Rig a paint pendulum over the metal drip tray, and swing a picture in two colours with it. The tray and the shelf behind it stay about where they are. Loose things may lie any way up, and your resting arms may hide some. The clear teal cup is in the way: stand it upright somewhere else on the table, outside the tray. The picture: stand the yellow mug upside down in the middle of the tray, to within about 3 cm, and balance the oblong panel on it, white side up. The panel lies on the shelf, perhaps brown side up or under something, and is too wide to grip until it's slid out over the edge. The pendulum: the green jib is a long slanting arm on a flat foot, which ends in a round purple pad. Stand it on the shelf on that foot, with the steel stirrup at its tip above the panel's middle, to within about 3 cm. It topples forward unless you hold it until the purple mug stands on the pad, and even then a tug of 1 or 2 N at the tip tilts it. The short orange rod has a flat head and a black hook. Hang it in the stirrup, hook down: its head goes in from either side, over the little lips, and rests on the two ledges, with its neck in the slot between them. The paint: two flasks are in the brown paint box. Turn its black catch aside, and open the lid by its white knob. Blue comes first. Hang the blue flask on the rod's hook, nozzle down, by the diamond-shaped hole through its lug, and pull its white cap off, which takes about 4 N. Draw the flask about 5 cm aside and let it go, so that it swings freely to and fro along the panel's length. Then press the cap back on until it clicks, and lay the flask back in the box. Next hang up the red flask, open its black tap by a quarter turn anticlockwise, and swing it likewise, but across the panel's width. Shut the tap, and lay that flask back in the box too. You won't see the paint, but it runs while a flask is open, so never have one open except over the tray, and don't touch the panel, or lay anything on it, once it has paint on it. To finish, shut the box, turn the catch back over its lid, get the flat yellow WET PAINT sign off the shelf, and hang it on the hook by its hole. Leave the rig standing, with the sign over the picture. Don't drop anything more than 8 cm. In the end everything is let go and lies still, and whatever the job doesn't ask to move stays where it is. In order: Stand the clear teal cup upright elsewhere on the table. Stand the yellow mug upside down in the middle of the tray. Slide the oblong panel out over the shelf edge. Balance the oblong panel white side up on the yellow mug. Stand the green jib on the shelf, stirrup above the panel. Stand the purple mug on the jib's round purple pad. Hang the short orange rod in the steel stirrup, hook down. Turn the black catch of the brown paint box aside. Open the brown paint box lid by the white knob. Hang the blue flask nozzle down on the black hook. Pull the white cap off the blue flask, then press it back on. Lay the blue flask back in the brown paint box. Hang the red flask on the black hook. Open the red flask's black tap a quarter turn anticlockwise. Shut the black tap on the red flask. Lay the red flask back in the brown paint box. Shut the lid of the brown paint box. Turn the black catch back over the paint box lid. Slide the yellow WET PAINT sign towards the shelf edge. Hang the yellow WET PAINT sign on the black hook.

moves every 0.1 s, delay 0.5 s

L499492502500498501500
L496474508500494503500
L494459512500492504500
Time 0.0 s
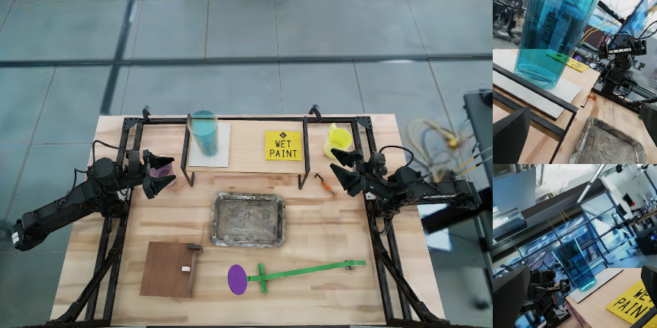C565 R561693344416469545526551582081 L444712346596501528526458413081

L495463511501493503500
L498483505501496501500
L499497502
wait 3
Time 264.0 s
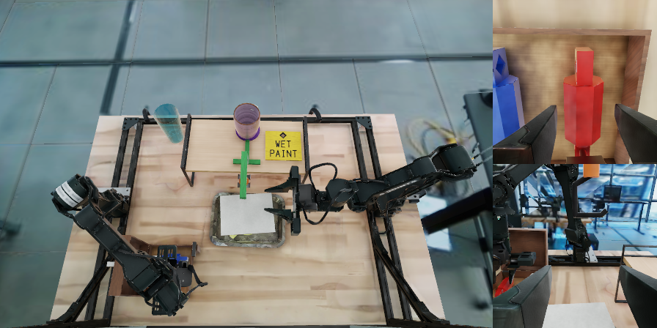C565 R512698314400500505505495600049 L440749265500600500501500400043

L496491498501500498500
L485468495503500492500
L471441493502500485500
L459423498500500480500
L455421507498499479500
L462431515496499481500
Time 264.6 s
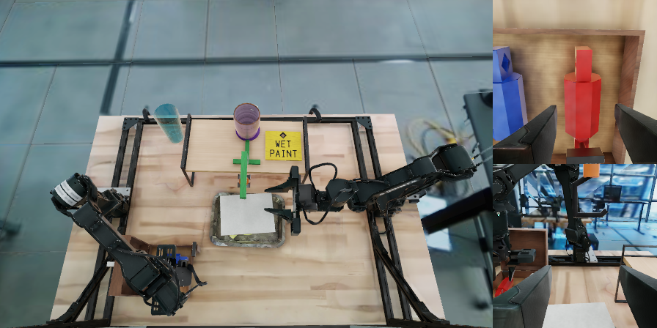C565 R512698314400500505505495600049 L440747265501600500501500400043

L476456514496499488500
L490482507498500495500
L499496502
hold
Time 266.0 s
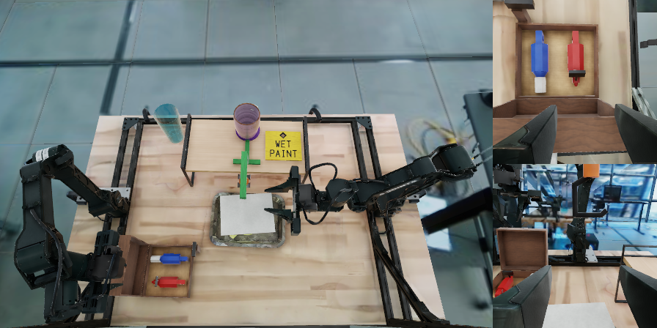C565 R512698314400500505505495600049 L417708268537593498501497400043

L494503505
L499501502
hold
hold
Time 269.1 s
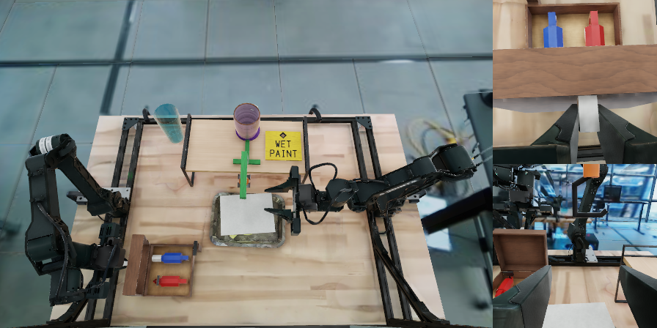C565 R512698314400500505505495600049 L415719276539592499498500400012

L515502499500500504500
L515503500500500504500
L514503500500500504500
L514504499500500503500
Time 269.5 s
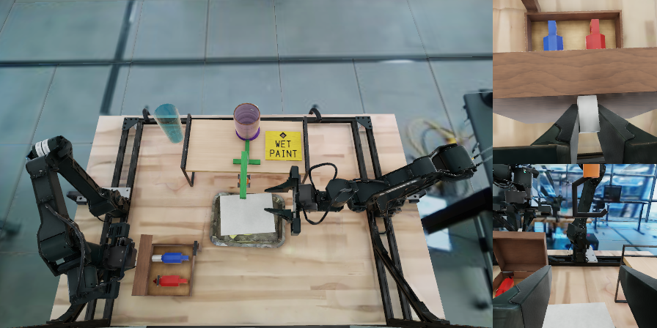C565 R512698314400500505505495600049 L421719276535594500498500400012

L514505499501500503500
L514506499501500503500
L513505499500500504500
L513506500500500504500
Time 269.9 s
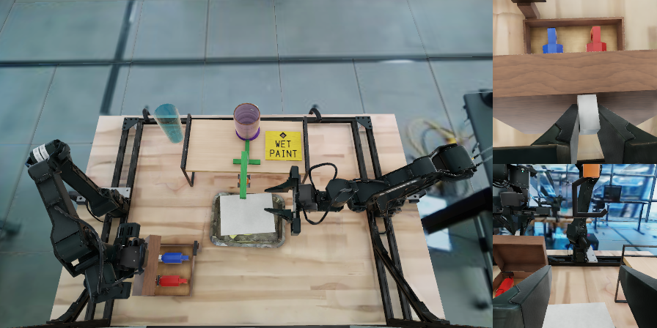C565 R512698314400500505505495600049 L426720275530595499498500400012

L513508500500500504500
L513509500500500503500
L512508499501500503500
L511508499501500504500
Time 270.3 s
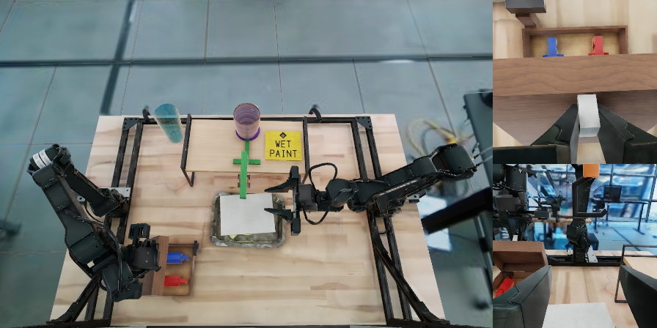C565 R512698314400500505505495600049 L432722275525597500498501400012

L511509500500500504500
L511510500500500504500
L511510499500500504500
L510511499500500504500
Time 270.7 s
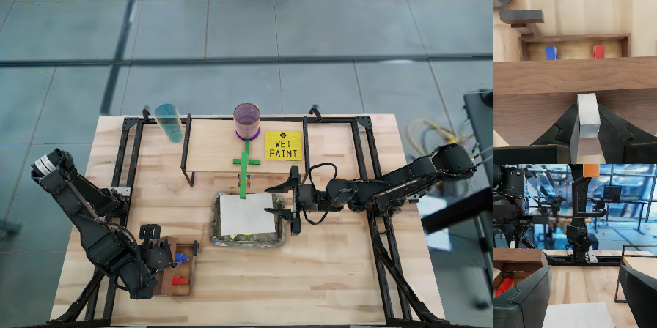C565 R512698314400500505505495600049 L437724275521598500498500400012

L510512499500500504500
L510512499501500504500
L509512499501500503500
L508512500500500503500
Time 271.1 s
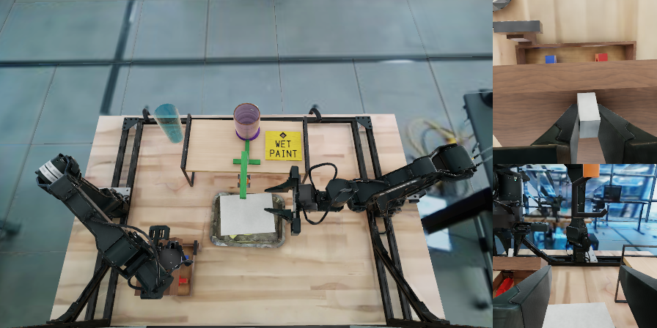C565 R512698314400500505505495600049 L442728275516599500498500400012

L508513500500500504500
L507513499500500504500
L506513499500500504500
L506513500501500504500
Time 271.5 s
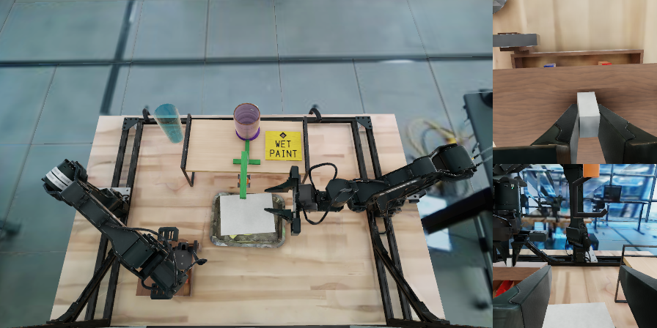C565 R512698314400500505505495600049 L446732275510599501499501400012

L506514499500500504500
L506514499500500504500
L505514499500500503500
L503508499
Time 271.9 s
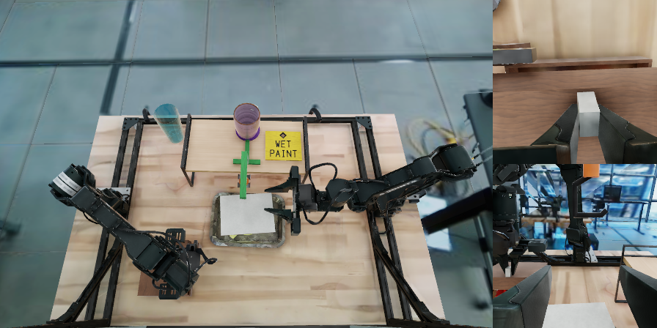C565 R512698314400500505505495600049 L449737275506600501499501400012

L501503500
L500503500
L500503500500500501524
L500503500500500501524
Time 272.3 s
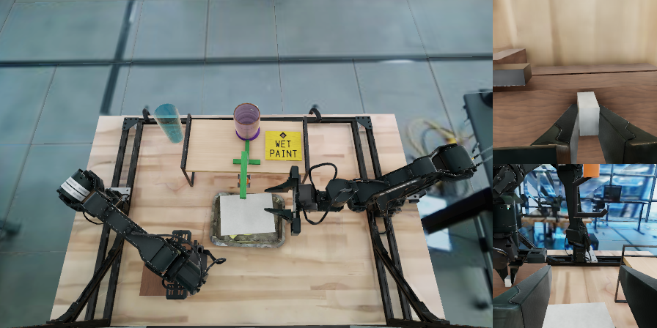C565 R512698314400500505505495600049 L451742275500600501499501400012

L501503500501500500517
L500503501
L500503501
L499503502
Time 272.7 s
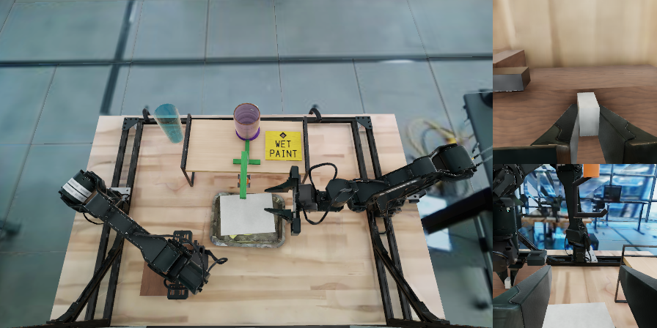C565 R512698314400500505505495600049 L451743275500600500499500400015

L499503502
L499497502
L499491502
L501486501
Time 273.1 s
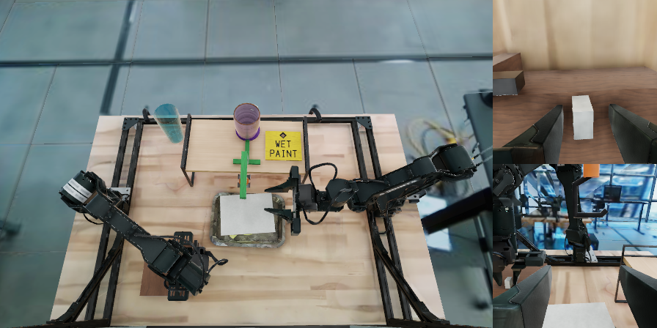C565 R512698314400500505505495600049 L452743274500600500498500400034

L501485499
L501485499
L500485500
L500485500
L500486500
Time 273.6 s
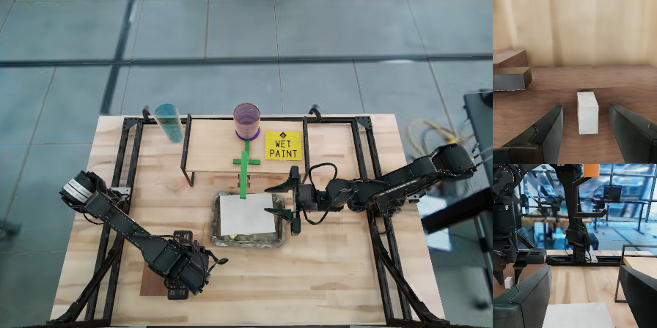C565 R512698314400500505505495600049 L451741275499600502499502400034

L500492500
L500497500
hold
hold
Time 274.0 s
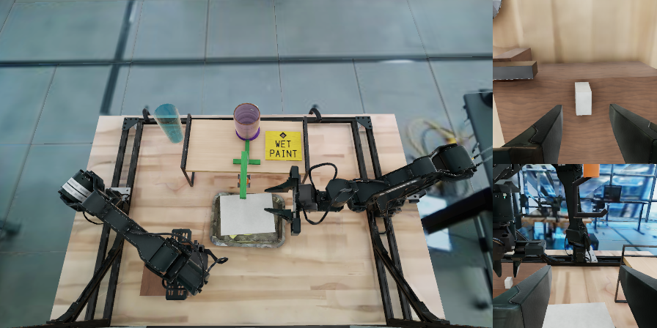C565 R512698314400500505505495600049 L452736275499600502499502400034

hold
L501500500499499500500
L501500501500496500500
L501500503500491500500
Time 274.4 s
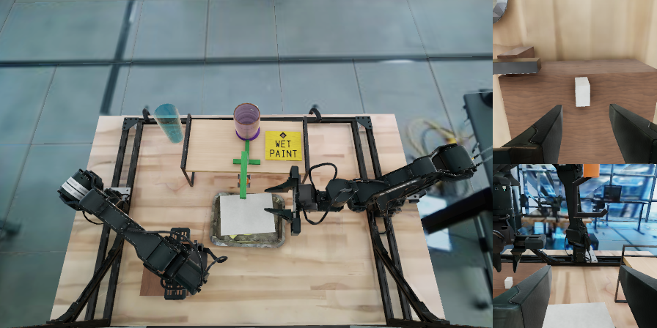C565 R512698314400500505505495600049 L452733275499600502499502400034

L502500504500485500500
L503501506500481500500
L504501507500478500500
L504501509499475500500
L504500510499472500500
L504501511500470500500
L505500511500469500500
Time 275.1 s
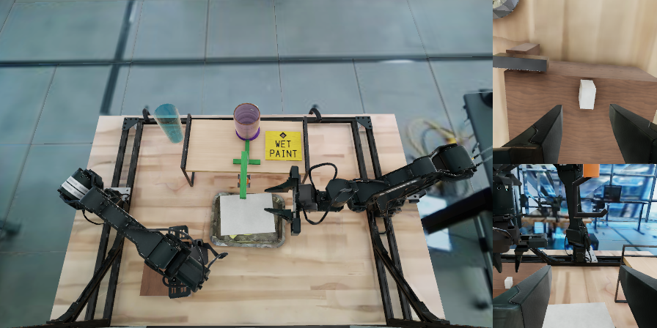C565 R512698314400500505505495600049 L452733276499600502514502401034

L504501511500468500500
L504501512500468499500
L504501512499469500500
L504501512499469500500
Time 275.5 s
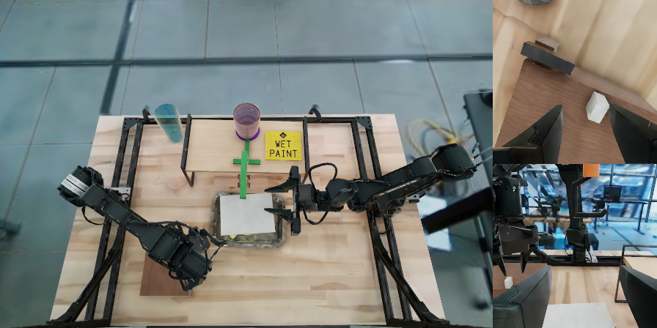C565 R512698314400500505505495600049 L454733280500600501547501412034

L503500510499471500500
L502501509500473500500
L502501509500476500500
L502501508500479500500
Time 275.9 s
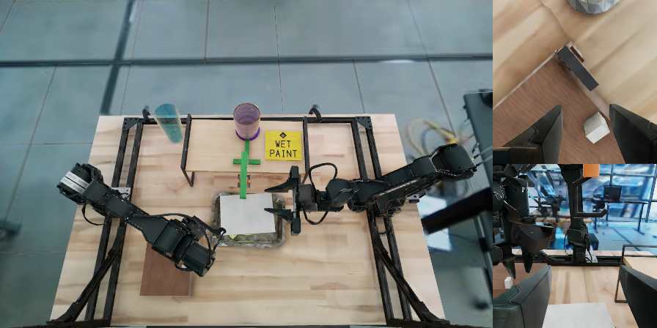C565 R512698314400500505505495600049 L456733285500600502580501441034

L502500506499483499500
L501501505499488500500
L500501503500493500500
hold
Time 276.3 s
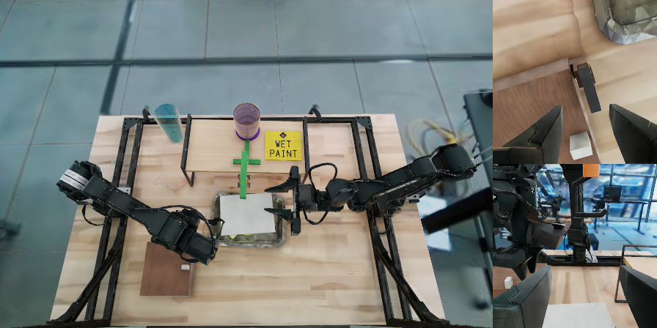C565 R512698314400500505505495600049 L457733289500600501597500476034

hold
hold
hold
hold
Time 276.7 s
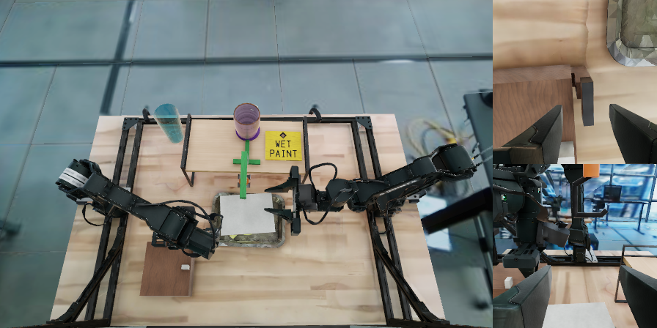C565 R512698314400500505505495600049 L458733292501600501600499497034

hold
L502506500
L503511500500499500500
L503512501
L502513501
L502514500
L501514499
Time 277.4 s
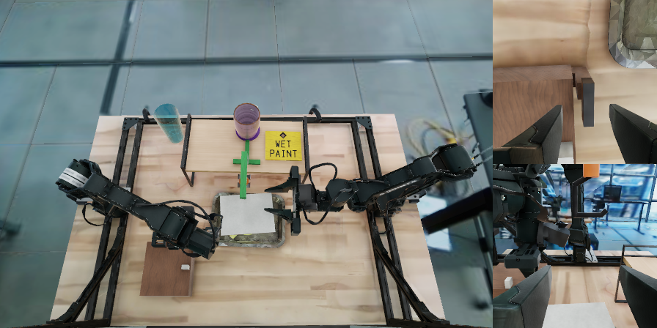C565 R512698314400500505505495600049 L458734292501600501600499498034

L500508500500499500465
L500503500500499500465
L500500500500500500477
L500500500500500500491
